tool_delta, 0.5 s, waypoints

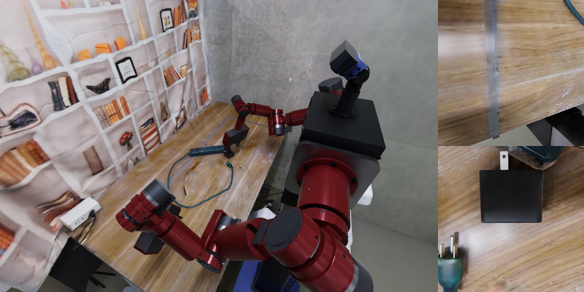R 80 744 943, -16 97 21, 78 0 62, 78. L -167 661 369, 16 89 42, 41 -45 79, 78. Camera 831, 0 62 79, 100 0 0

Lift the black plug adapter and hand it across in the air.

R500500566500500500501 L500500500500500500499
